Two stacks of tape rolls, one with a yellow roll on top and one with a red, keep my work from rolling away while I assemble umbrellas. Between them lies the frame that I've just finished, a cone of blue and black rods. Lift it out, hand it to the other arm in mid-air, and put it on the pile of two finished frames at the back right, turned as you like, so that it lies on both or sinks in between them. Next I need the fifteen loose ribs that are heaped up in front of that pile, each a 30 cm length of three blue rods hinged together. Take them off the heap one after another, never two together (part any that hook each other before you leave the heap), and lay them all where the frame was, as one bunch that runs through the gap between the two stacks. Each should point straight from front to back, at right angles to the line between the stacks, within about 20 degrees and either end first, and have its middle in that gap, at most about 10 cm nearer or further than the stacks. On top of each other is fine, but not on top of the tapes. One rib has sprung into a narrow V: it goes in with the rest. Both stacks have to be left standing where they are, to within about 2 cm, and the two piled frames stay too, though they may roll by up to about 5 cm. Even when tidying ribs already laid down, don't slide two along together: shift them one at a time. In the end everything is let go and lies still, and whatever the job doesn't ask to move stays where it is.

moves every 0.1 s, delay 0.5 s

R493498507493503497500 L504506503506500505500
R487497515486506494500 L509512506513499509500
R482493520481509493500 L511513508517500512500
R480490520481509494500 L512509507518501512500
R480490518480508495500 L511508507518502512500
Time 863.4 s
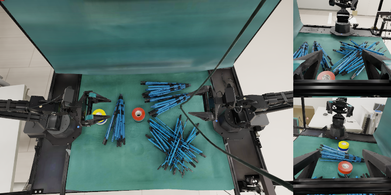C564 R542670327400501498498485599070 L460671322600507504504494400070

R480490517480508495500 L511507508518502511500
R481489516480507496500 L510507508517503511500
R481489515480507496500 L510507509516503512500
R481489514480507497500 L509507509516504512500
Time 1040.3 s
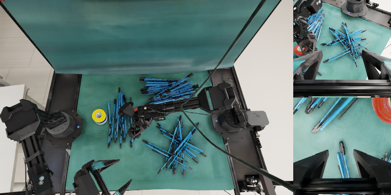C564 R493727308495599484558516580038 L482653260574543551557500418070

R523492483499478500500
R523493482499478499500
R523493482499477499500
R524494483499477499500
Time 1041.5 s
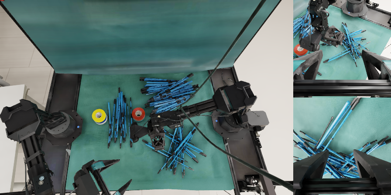C564 R516722297511598485482517597038 L482653260574543551557500418070

R523496485500479499500
R520497487499482499500
R517498489499485499500
R512499492499490499500
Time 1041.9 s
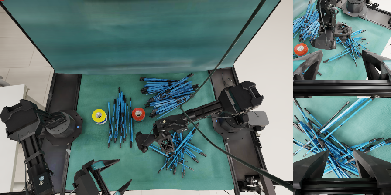C564 R524720294516598489457517589038 L482653260574543551557500418070

R510499492500492499500
R510499492500492499500
R511499491499491499500
R511499491499491499500
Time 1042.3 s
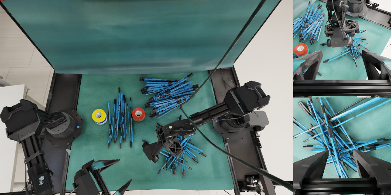C564 R530719291518598493439517577038 L482653260574543551557500418070

R511499492499491499500
R510500492500492499500
R507500494499495499500
R506501495499497499500
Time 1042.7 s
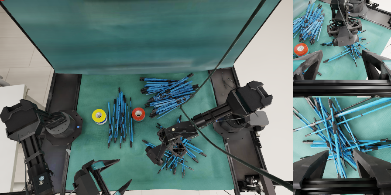C564 R533719289519598495433517572038 L482653260574543551557500418070

R504500496
R504501495
R503501495
R503501495
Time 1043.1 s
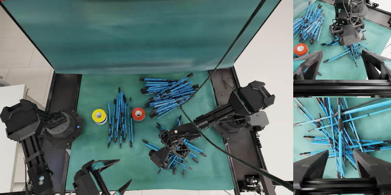C564 R535718288519598496427517567038 L482653260574543551557500418070

R503500496
R503501497
R501501499
hold
hold
